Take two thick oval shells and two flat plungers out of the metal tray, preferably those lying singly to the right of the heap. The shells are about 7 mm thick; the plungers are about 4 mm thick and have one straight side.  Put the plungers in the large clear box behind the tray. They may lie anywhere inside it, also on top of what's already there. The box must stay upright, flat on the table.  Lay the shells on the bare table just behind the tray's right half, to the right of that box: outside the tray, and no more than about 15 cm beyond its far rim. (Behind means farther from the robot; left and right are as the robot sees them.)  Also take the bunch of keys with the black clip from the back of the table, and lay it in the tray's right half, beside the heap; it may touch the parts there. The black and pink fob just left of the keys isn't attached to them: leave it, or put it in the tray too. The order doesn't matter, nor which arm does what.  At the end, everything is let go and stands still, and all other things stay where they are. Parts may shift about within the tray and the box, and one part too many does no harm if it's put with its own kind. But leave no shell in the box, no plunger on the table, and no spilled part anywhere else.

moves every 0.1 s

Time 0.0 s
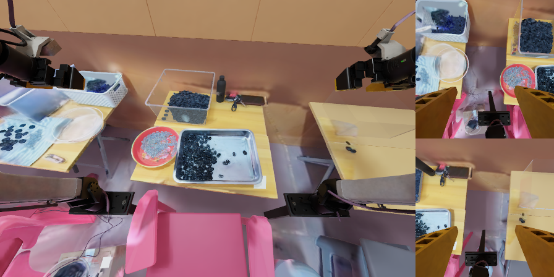C556 R614566341499588548600502497095 L393564344501588548600501496094

L514504498499505501500
L528508497499509501500
L540512495498513501500
L542511493499513501500
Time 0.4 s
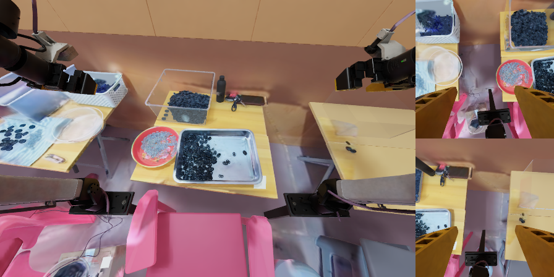C556 R614566341499588548600502497095 L403568343505589545599502484094

L540508493501512502500
L526505495501507501500
L525505496501506501492
L529507496501507501492
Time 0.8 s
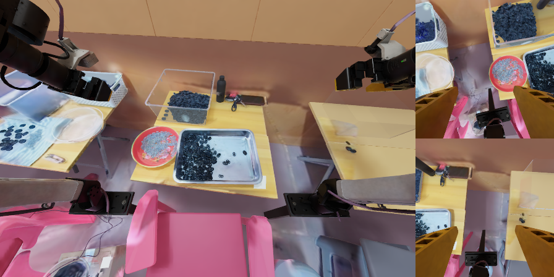C556 R614566341499588548600502497095 L414571341509590543596504471089

L538510494500511501495
L529507495500508501500
L528506496501507500493
L531508497500508501493
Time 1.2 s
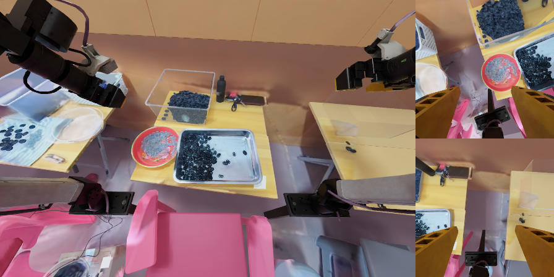C556 R614566341499588548600502497095 L425573339514590541591505459082

L538512496499511501500
L530510498499508501500
L529512499499508501493
L532512498499509502493
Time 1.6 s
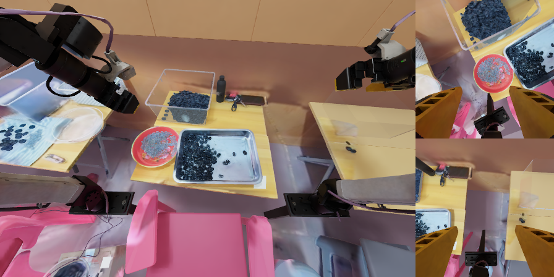C556 R614566341499588548600502497095 L436576337518591538585505447076

L538514497498511502500
L531512498498508502500
L530511499499508501493
L532510498499509501493
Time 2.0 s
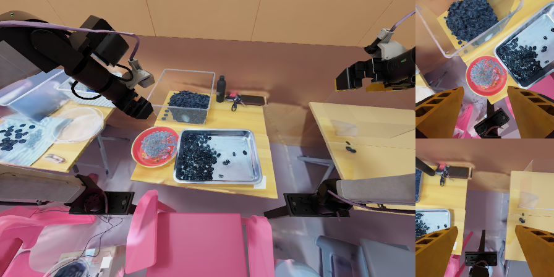C556 R614566341499588548600502497095 L448581336521592533577505436070

L540510497499512501500
L532508499499509501500
L533506500500509500492
L535505499501511500492
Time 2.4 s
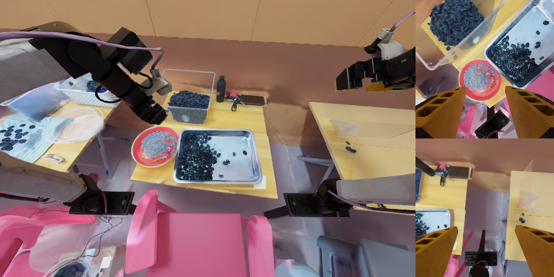C556 R614566341499588548600502497095 L458585334522593528569505428063

L542507497500513500500
L534507498500511500500
L533508498500511500493
L535508498500512500493
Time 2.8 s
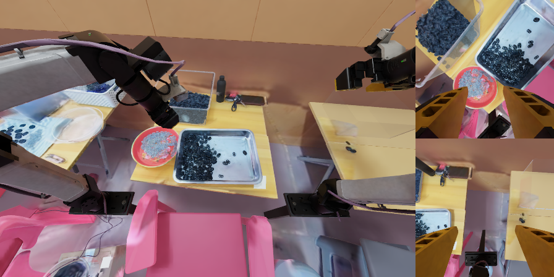C556 R614566341499588548600502497095 L469589333523594525560506420056

L542510497499515500500
L535509496499513500500
L534511496498513500493
L535512495498513500493
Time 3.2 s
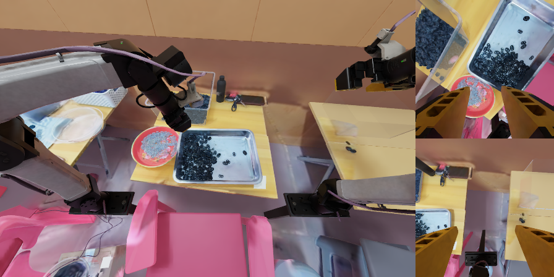C556 R614566341499588548600502497095 L480593332525595521549506413050

L542514495498516499500
L534513494498513500500
L533514494498513500500
L535514494498514500500
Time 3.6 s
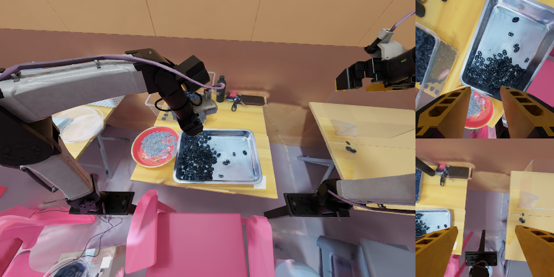C556 R614566341499588548600502497095 L491598331526595516537505407048

L541517494498516500500
L532516493498513500500
L531519493497514501500
L531519493497514501500
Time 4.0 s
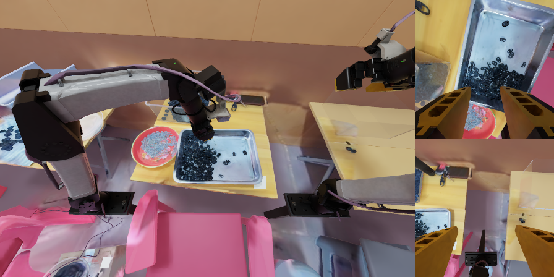C556 R614566341499588548600502497095 L501604330527596511525505403048

L538521493497516500500
L528520491497514501500
L526523490496514502500
L528523491496515502500
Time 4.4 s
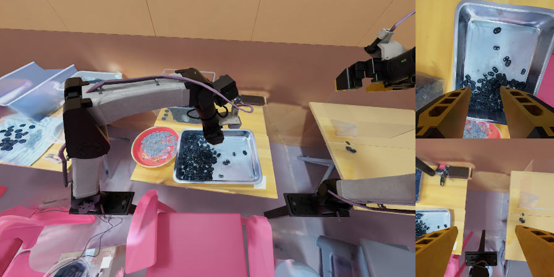C556 R614566341499588548600502497095 L511611329527596507512504401048

L533527491496516502500
L524525489496514503500
L518526487496510503500
L515522488496506502500
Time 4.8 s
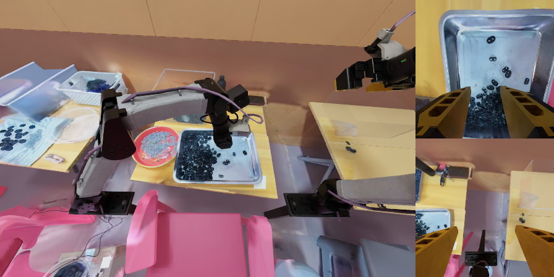C556 R614566341499588548600502497095 L520619328527596503500503400048

L517520491497503501500
L517520492497502501500
L513518492497501501500
L510516493497501501500
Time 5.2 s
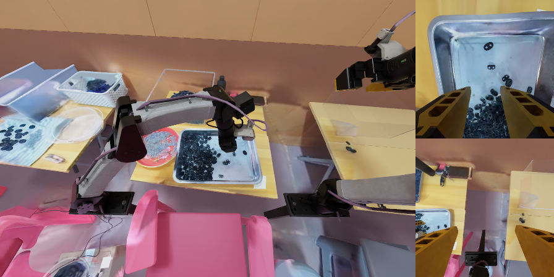C556 R614566341499588548600502497095 L525624327526596502498502400048

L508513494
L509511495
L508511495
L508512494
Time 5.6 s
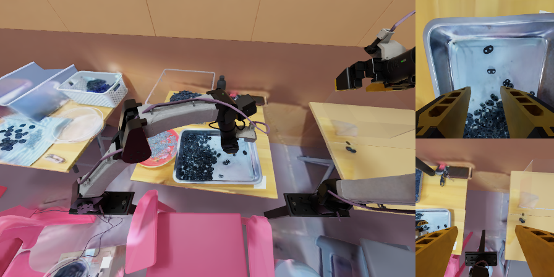C556 R614566341499588548600502497095 L527626327527596502498502400048

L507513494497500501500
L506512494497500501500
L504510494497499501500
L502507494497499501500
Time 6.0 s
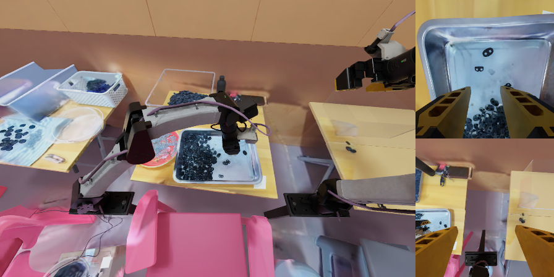C556 R614566341499588548600502497095 L529628327527596502498502400048

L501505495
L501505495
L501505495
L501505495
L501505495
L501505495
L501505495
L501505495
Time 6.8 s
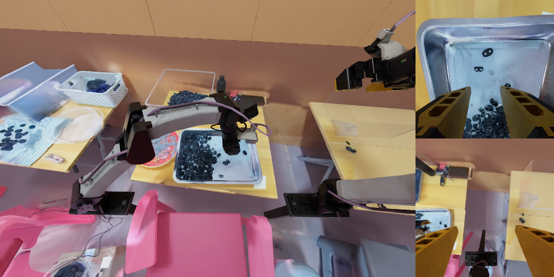C556 R614566341499588548600502497095 L529628327527596501498502400048

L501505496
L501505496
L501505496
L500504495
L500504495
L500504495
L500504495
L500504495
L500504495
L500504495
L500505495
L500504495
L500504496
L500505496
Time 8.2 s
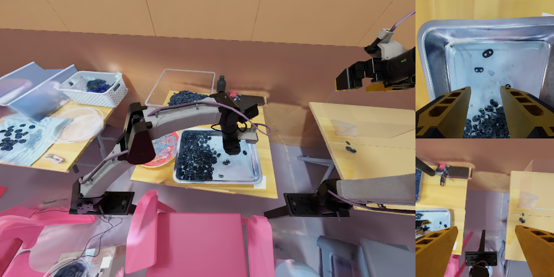C556 R614566341499588548600502497095 L529628327527596502498502400048

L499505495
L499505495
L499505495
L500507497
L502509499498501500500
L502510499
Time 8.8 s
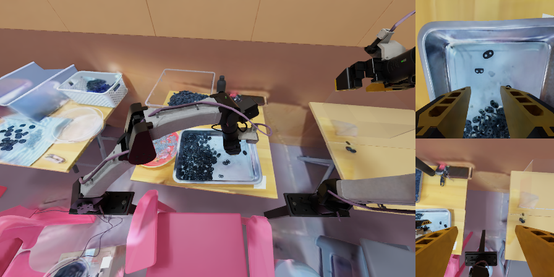C556 R614566341499588548600502497095 L530628327527596502498502400048

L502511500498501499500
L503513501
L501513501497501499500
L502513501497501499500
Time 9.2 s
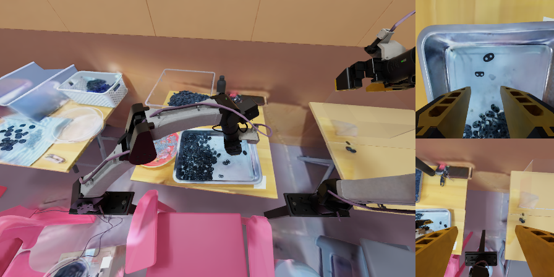C556 R614566341499588548600502497095 L531629327529596501498502400048

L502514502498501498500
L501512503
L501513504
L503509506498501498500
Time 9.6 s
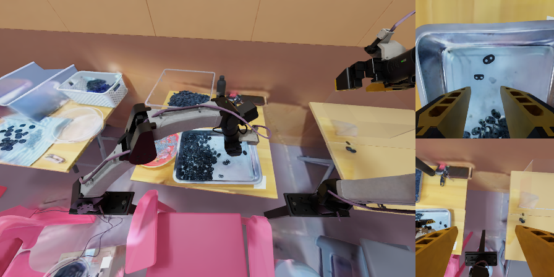C556 R614566341499588548600502497095 L532632327531595501498502400048

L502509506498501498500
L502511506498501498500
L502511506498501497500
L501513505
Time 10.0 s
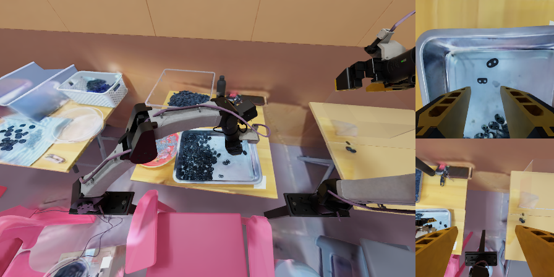C556 R614566341499588548600502497095 L533633329534594501498501400048

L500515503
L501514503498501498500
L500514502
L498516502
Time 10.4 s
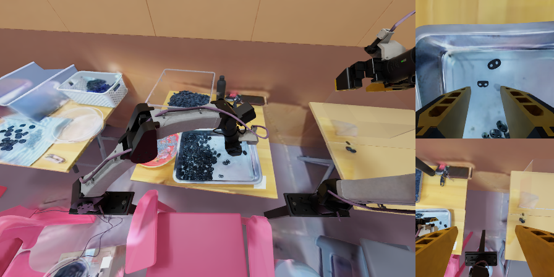C556 R614566341499588548600502497095 L534636329535594500498501400048

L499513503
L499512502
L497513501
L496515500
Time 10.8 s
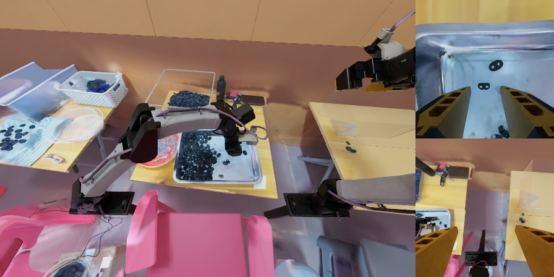C556 R614566341499588548600502497095 L534637330536593500498501400048

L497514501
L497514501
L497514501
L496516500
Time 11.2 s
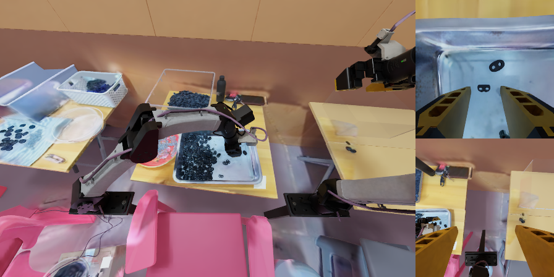C556 R614566341499588548600502497095 L535639330537593500498501400048

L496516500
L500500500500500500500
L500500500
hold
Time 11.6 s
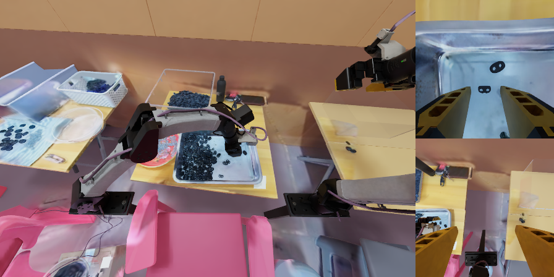C556 R614566341499588548600502497095 L535639330538593500498501400048

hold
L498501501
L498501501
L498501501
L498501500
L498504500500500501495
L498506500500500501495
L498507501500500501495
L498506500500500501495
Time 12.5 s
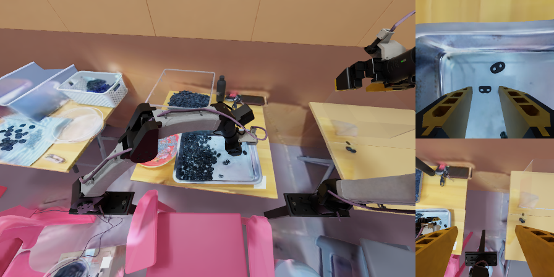C556 R614566341499588548600502497095 L535638330538592500498501400041

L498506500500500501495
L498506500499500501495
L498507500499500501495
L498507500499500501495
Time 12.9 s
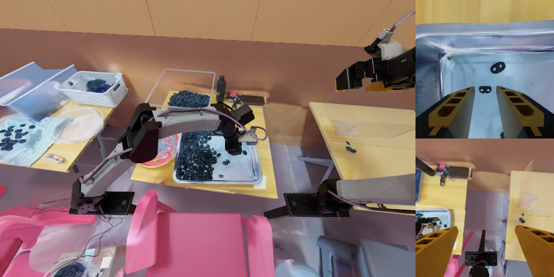C556 R614566341499588548600502497095 L535638330538592500498501400034

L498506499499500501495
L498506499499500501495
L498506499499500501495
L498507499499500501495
